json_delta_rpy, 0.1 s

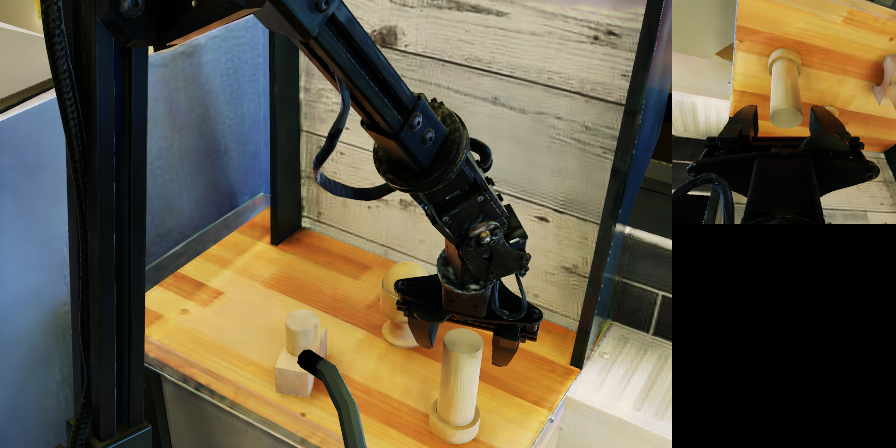R 309 -11 103, 38 13 -92, -30 96 2, 47. Camera -125 -213 507, 67 50 -55, 59 -81 0

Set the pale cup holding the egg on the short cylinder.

{"arm": {"position": {"x": 5.0, "y": 5.5, "z": 2.8}, "rotation": {"roll": -1.0, "pitch": 2.5, "yaw": -0.8}, "grip": 0.99}}
